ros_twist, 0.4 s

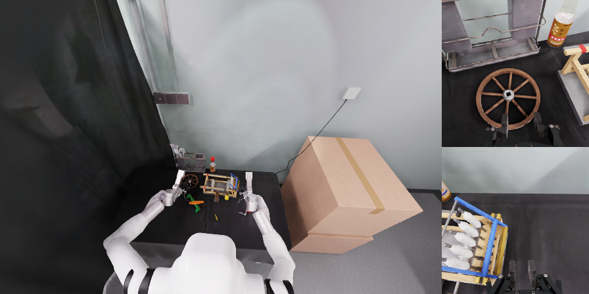R 590 -180 128, 74 6 -66, 6 -100 -1, 18. L 609 241 78, 75 -20 -63, -24 -97 3, 39. Camera -54 -29 1213, 69 3 -73, 7 -100 3

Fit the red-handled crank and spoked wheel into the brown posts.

right_twist: {linear: {x: -0.123, y: -0.082, z: -0.081}, angular: {x: 0.02, y: -0.02, z: 1.26}}
right_gripper: {position: 0.027}
left_twist: {linear: {x: 0.067, y: 0.013, z: -0.042}, angular: {x: 0.11, y: 0.24, z: 0.61}}
left_gripper: {position: 0.040}
